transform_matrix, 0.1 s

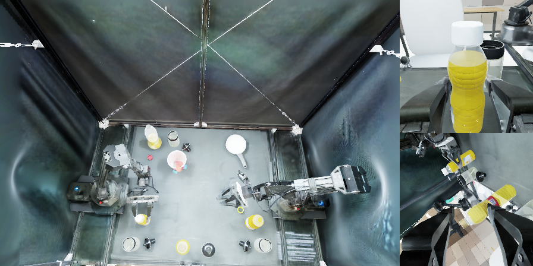R -47 -98 206, -15 90 -41, -33 -44 -84, 41. L -131 262 92, -100 -6 -3, -6 100 0, 43. Camera -221 8 1250, 44 -1 -90, 3 -100 2
right matrix: 0.932 -0.329 -0.150 -0.047 -0.010 -0.437 0.899 -0.098 -0.362 -0.837 -0.411 0.206; gripper: 0.041
left matrix: -0.029 -0.062 -0.998 -0.131 -0.003 0.998 -0.062 0.262 1.000 0.001 -0.029 0.092; gripper: 0.043

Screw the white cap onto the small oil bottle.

right matrix: 0.929 -0.326 -0.177 -0.044 0.021 -0.430 0.902 -0.103 -0.370 -0.842 -0.393 0.195; gripper: 0.040
left matrix: -0.009 -0.057 -0.998 -0.133 -0.009 0.998 -0.057 0.267 1.000 0.009 -0.010 0.089; gripper: 0.024
